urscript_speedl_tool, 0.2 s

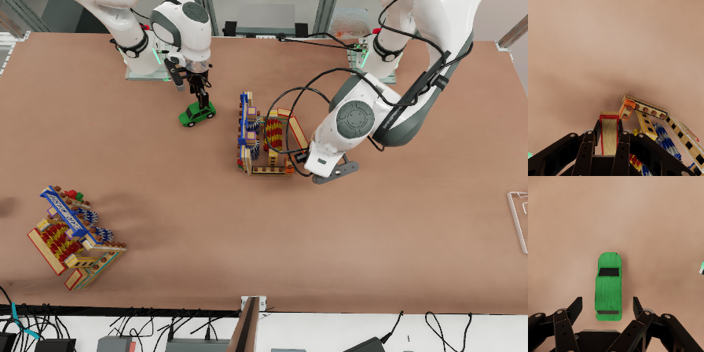R -261 832 596, -23 97 -12, -48 -1 88, 81. L 154 741 314, -4 98 18, -94 3 -34, 31. Camera 935, 0 95 32, 100 0 0

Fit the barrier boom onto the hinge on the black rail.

speedl(in_tool([0.000, 0.000, 0.000, 0.00, 0.00, 0.00]), a=5) # right
rq_move(18) # right
speedl(in_tool([-0.064, 0.101, 0.046, 0.12, -0.07, 0.64]), a=5) # left
rq_move(254) # left
